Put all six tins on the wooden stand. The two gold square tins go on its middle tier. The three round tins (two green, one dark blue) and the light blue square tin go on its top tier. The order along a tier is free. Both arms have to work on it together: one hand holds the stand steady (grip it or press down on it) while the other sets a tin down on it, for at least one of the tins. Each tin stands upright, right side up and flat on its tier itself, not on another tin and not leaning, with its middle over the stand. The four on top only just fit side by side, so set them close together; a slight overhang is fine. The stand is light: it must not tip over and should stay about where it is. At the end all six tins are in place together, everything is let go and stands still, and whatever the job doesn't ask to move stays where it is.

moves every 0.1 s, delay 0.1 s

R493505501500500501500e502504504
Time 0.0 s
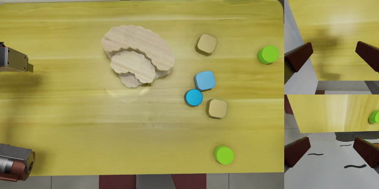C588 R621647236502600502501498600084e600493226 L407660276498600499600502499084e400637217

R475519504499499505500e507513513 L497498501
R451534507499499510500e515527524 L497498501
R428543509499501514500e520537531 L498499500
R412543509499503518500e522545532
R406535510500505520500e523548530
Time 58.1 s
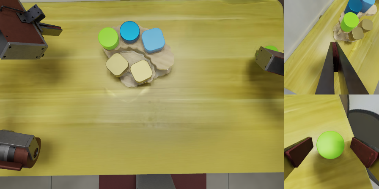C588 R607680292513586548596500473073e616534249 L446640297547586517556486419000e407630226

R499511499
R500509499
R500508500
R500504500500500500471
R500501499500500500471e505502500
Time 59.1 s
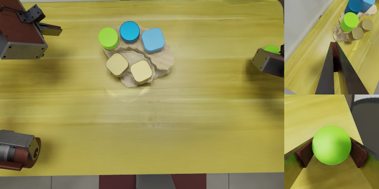C588 R607685292513586549596501473054e618538249 L446640297547586517556486419000e407630226

R500455500
R491447501
R482448500
R472452499
R465455499
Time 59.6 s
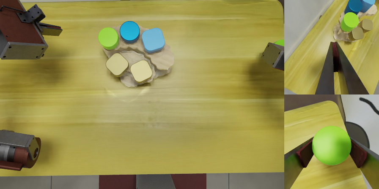C588 R602662291514586548596500472054e614519244 L446640297547586517556486419000e407630226

R479475500e495482490
R495494501e508498499
hold
hold
hold
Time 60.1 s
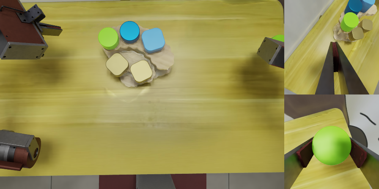C588 R595653291513586549596501472054e609511239 L446640297547586517556486419000e407630226

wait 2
R491500500500498500490e497501500
R467500501499492500490e490504501
R438501501499484499490e481508502
R415500497500478500490e474511503
R401499490500475500490e470513502
R396497483500474500490e467515501
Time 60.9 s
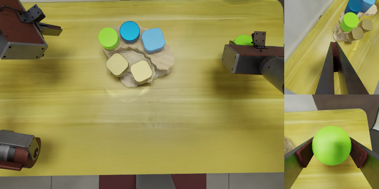C588 R564653291500587550600500501054e600514240 L446640297547586517556486419000e407630226

R399495477499475501490e468514499
R412494474500478501490e472512498
R432494476500484501490e478510498
R460496485500491501490e487506499
R486499495500497501490e496502499
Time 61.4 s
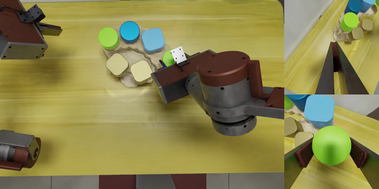C588 R519650280480587546592500539054e586521240 L446640297547586517556486419000e407630226

R498500499
hold
hold
hold
R498505503500500500508
R497510506
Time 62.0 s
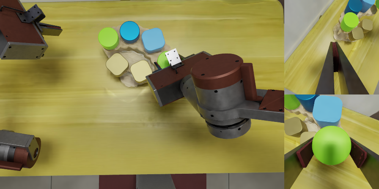C588 R517650280479586546591501540055e585522241 L446640297547586517556486419000e407630226

R498510505e512523512
R498508502e518525514
R500508500
R500506499
R500504500e513517508
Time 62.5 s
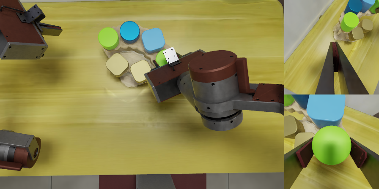C588 R516655282479586546591501541055e589531245 L446640297547586517556486419000e407630226

R500502500500500500514e513515507
R501501501500501500510
hold
hold
hold
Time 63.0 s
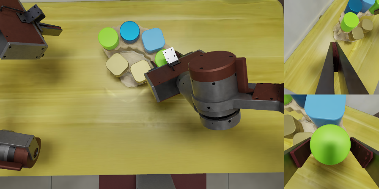C588 R516656282479586546591500540065e592534246 L446640297547586517556486419000e407630226

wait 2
R500478500
R500455500
R509447498500500500519e528470495
R518448495500500500519e537471494
R527453492500501501505
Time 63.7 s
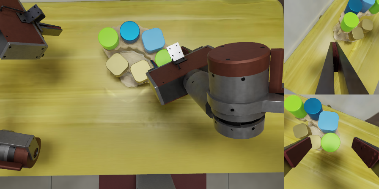C588 R518639280479587545591500541081e599524244 L446640297547586517556486419000e407630226

R532455490
R519475496
R504493501
hold
hold
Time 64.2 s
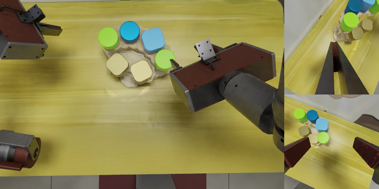C588 R528624278480586546592501540083e611513240 L446640297547586517556486419000e407630226

L500500500500500500540
L500500500500500500540
L500500500500500500540
L500500500500500500540
L500500500500500500532
L500500500500500500511
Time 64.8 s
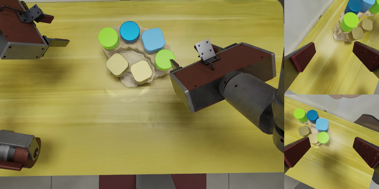C588 R528624278480586546592501540083e611513240 L446640297547586517556486419078e407630226

hold
hold
hold
hold
hold
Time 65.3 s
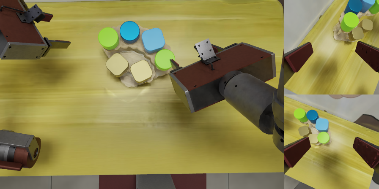C588 R528624278480586546592501540083e611513240 L446640297547586517556486419084e407630226

hold
hold
hold
hold
hold
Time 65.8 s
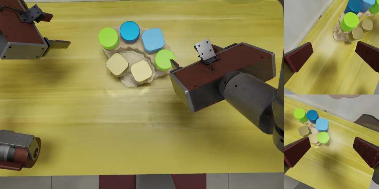C588 R528624278480586546592501540083e611513240 L446640297547586517556486419084e407630226

hold
hold
hold
hold
hold
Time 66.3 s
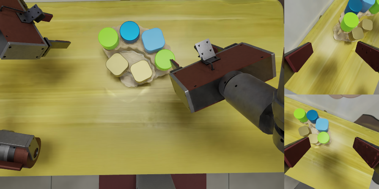C588 R528624278480586546592501540083e611513240 L446640297547586517556486419084e407630226

done
